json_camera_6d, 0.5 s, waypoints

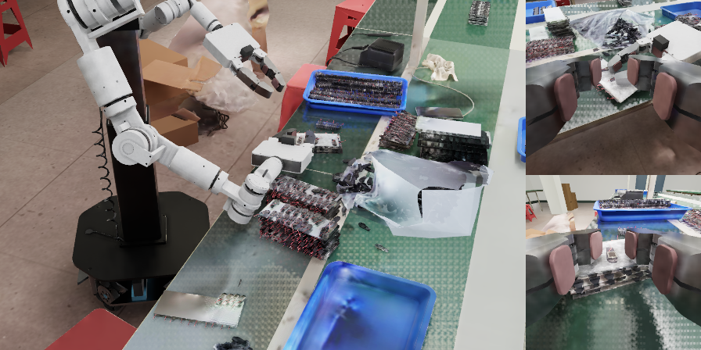R 125 -130 2117, 32 -34 88, 94 20 -26, 40. L 40 -275 2112, 67 71 -22, -67 44 -59, 48. Base. Camera 1131, 0 -83 -56
{"right": {"position": [0.125, -0.130, 2.117], "rotation": [0.092, -0.917, -0.388, 0.943, 0.205, -0.261], "gripper": 0.040}, "left": {"position": [0.040, -0.275, 2.112], "rotation": [0.319, -0.544, -0.776, -0.674, 0.445, -0.589], "gripper": 0.048}, "base": [0.000, 0.000, 0.000]}

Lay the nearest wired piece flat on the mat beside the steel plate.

{"right": {"position": [0.120, -0.127, 2.114], "rotation": [0.092, -0.918, -0.386, 0.944, 0.204, -0.260], "gripper": 0.040}, "left": {"position": [0.040, -0.274, 2.112], "rotation": [0.318, -0.544, -0.776, -0.675, 0.445, -0.588], "gripper": 0.046}, "base": [0.000, 0.000, 0.000]}
